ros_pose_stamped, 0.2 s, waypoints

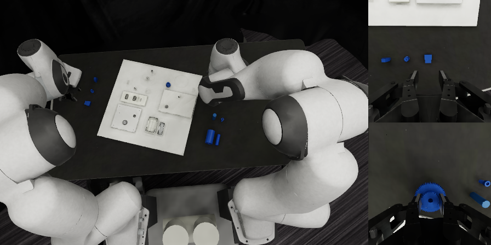R 473 -159 64, -1 0 -100, -100 3 1, 31. L 490 424 111, -1 0 -100, -95 31 1, 38. Camera 20 7 1091, 30 -2 -95, -9 -100 -1
right_pose: {position: {x: 0.4727, y: -0.1590, z: 0.0638}, orientation: {x: 0.697, y: -0.717, z: -0.003, w: 0.002}}
right_gripper: {position: 0.0307}
left_pose: {position: {x: 0.4901, y: 0.4244, z: 0.1115}, orientation: {x: 0.586, y: -0.810, z: -0.001, w: 0.003}}
left_gripper: {position: 0.0376}

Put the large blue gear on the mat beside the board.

right_pose: {position: {x: 0.4486, y: -0.1798, z: 0.0513}, orientation: {x: 0.704, y: -0.710, z: -0.004, w: 0.003}}
right_gripper: {position: 0.0000}
left_pose: {position: {x: 0.4905, y: 0.4245, z: 0.1117}, orientation: {x: 0.585, y: -0.811, z: 0.002, w: 0.004}}
left_gripper: {position: 0.0381}
